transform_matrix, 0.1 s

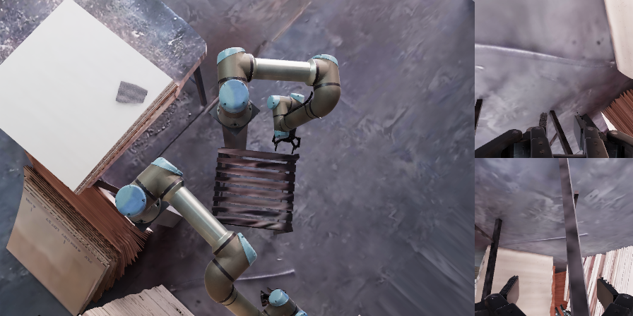R -248 -405 -487, -45 75 -48, -86 -52 -1, 88. L -658 200 -413, 51 9 -86, 42 84 33, 34. Camera -397 125 1797, 13 -14 -98, -73 -68 0
right matrix: 0.258 -0.856 -0.448 -0.248 -0.404 -0.517 0.755 -0.405 -0.878 -0.014 -0.479 -0.487; gripper: 0.088
left matrix: -0.752 0.417 0.511 -0.658 0.528 0.845 0.086 0.200 -0.395 0.335 -0.855 -0.413; gripper: 0.034

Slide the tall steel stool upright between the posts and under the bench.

right matrix: 0.239 -0.860 -0.451 -0.238 -0.407 -0.510 0.758 -0.392 -0.881 0.003 -0.472 -0.490
left matrix: -0.752 0.417 0.510 -0.658 0.528 0.845 0.087 0.200 -0.394 0.335 -0.856 -0.413; gripper: 0.033
